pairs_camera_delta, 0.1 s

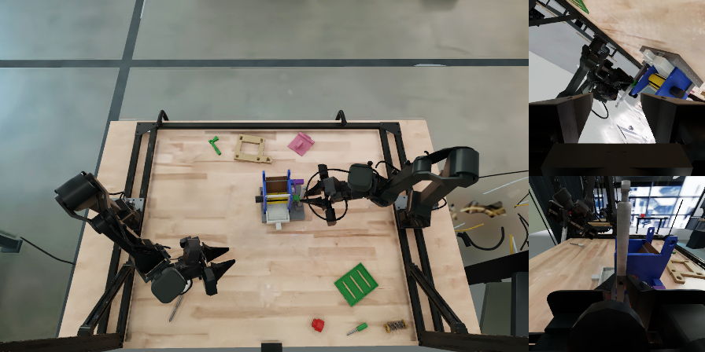R 121 70 985, -97 17 20, -7 -91 41, 12. L -102 228 892, 91 -23 34, -41 -41 82, 51. Camera 1027, 1 -42 -91

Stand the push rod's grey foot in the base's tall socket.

R: position x=+0 y=+2 z=+4 rotation rx=+0.1 ry=+0.2 rz=+0.1 grip=-12 | L: position x=+0 y=+0 z=+0 rotation rx=+0.0 ry=+0.0 rz=+0.1 grip=+1
